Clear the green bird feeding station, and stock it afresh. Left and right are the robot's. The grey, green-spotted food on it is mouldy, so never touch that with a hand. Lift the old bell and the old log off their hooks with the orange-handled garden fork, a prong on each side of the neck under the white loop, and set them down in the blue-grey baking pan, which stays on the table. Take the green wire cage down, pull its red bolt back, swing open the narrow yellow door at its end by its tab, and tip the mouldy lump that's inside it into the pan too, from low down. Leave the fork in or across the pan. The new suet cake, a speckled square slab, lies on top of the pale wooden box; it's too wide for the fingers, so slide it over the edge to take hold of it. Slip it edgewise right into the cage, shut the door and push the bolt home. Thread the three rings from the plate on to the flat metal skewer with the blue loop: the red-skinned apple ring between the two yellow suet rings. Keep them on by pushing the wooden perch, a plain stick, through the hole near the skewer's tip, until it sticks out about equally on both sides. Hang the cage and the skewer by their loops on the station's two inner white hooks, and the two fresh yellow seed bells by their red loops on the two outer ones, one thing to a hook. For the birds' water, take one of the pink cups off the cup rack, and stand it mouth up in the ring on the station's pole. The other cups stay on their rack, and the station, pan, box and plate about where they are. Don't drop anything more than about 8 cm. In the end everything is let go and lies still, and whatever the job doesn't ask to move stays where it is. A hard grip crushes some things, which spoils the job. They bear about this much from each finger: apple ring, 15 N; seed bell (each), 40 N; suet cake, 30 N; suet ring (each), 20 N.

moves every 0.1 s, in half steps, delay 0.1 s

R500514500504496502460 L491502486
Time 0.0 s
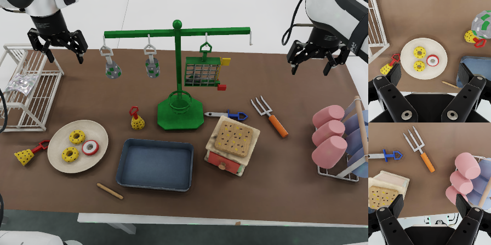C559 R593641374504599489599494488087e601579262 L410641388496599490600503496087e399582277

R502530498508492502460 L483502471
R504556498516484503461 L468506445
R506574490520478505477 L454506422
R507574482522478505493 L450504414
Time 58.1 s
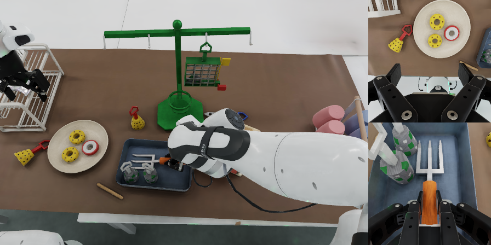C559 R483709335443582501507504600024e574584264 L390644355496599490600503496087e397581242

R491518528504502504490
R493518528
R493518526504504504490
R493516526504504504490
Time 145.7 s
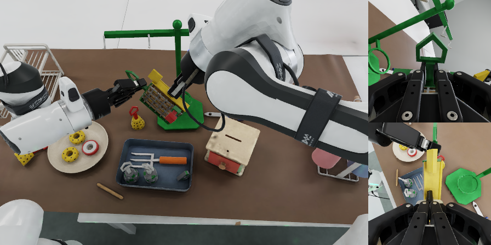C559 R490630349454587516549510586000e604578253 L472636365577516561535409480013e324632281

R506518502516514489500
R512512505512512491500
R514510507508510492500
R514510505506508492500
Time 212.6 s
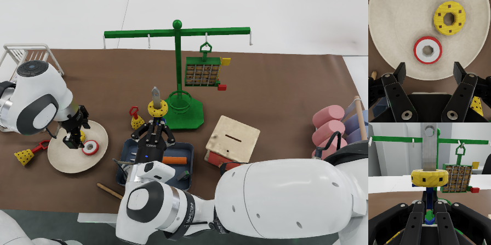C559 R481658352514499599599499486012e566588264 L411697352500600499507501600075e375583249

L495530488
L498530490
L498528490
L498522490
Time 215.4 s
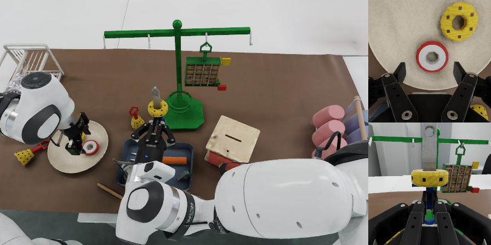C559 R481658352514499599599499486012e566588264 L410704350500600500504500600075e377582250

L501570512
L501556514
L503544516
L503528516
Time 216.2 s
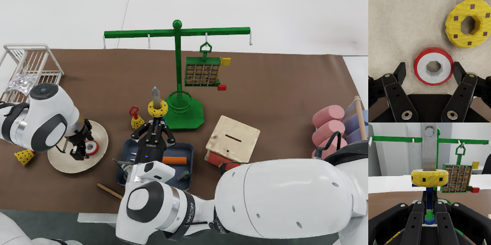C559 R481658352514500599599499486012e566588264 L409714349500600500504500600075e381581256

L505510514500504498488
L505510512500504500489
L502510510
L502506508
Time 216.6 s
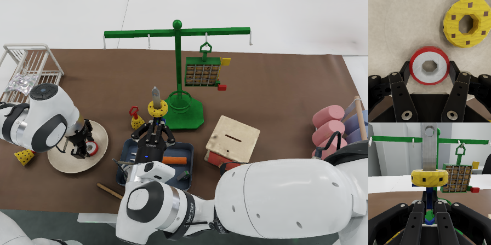C559 R481658352514500599599499486012e566588264 L410714350500600500505500600063e381581257

L500502508
L500498506
L500496504
L500496502
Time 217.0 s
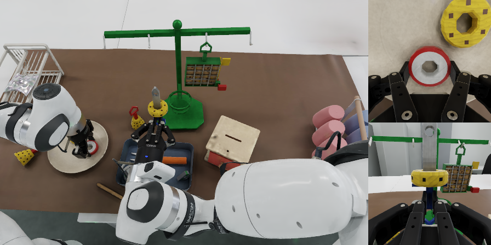C559 R481658352514500599599499486012e566588264 L410715351500600500506500600063e383581259

L500496500
L500490498
L500484496
L500466496
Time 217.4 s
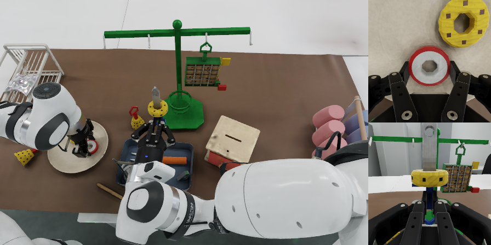C559 R481658352514500599599499486012e566588264 L410715352500600500505500600063e383581259

L500448494
L502426492
L504412490
L501418488
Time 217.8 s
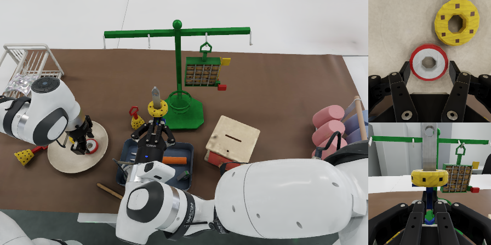C559 R481658352514500599599499486012e566588264 L410710353499600499506501600063e382581257

L499430486
L495454484
L493472484
L491484486
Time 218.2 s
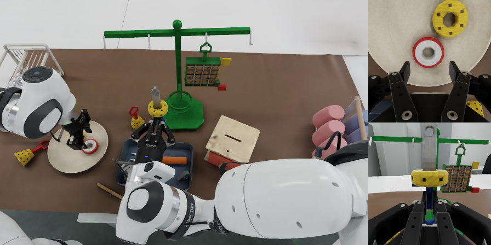C559 R481658352514500599599499486012e566588264 L411702353501600500507500600063e378582252

L491490486
L491490486
L491490488
L494492490
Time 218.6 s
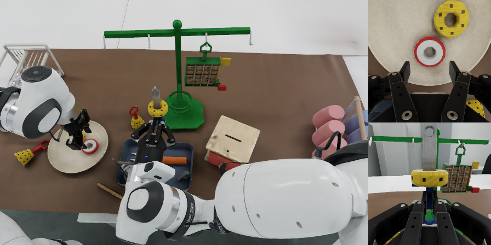C559 R481658352514500599599499486012e566588264 L411701352500600499507501600063e377582251

L494494492
L496500494
L498504494
L498506496
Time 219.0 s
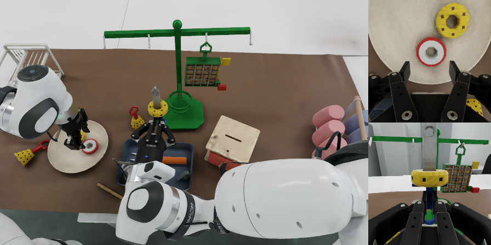C559 R481658352514500599599499486012e566588264 L410699351501600500505500600063e376582249

L498506500
L498504504
L498502506
L500500506
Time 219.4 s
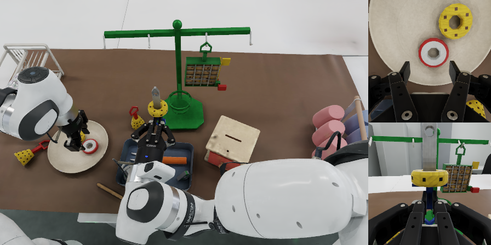C559 R481658352514500599599499486012e566588264 L410700351500600499505501600063e376582248

L500500506
L500500504
L500502504
hold
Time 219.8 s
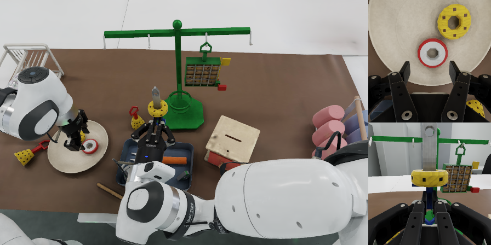C559 R481658352514500599599499486012e566588264 L410700351500600500505500600063e376582248

hold
hold
hold
L500502500500500500512
L500502500500500500512
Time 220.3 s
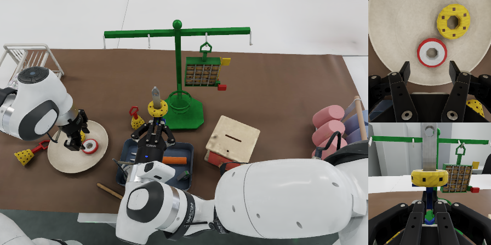C559 R481658352514500599599499486012e566588264 L410700351500600500505500600063e376582248

L500502500500500500511
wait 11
L500508502
L498514504
L498532506
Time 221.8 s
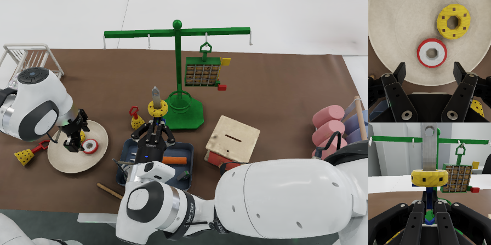C559 R481658352514500599599499486012e566588264 L410700351500600501505499600075e376582249

L496546508
L498560508
L498568506
L500562506
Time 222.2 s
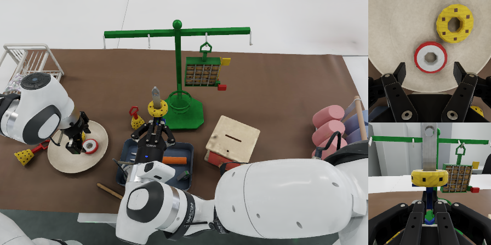C559 R481658352514500599599499486012e566588264 L409706352500600501504499600075e378582252

L502554504
L502538504
L504526504
L504514502
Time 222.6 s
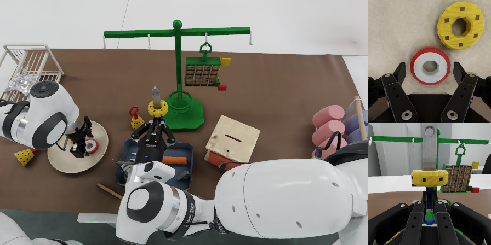C559 R481658352514500599599499486012e566588264 L409714352499600501504499600075e382581258

L504506502
L504500502
L504500502
L506500500498504496488
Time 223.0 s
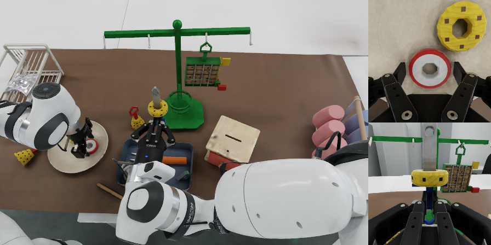C559 R481658352514500599599499486012e566588264 L409715352498600501504499600075e383581260

L506500500498504496488
L506498500498502496488
L506498502
L506498502
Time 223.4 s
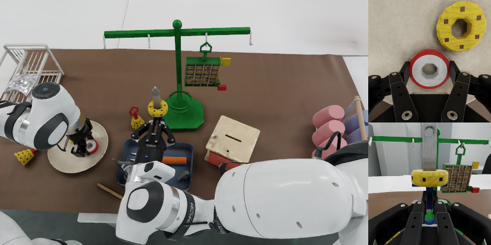C559 R481658352514500599599499486012e566588264 L408715352499600501506499600063e383581260

L506498502
L506498502
L504498502
hold
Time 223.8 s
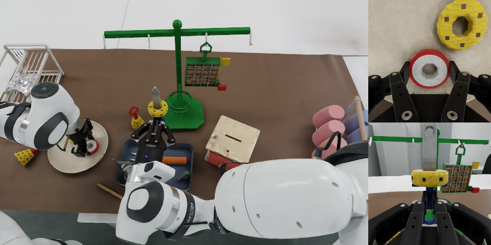C559 R481658352514500599599499486012e566588264 L409715352500600500505500600063e383581260

hold
L496492502
L496486502
L496468500
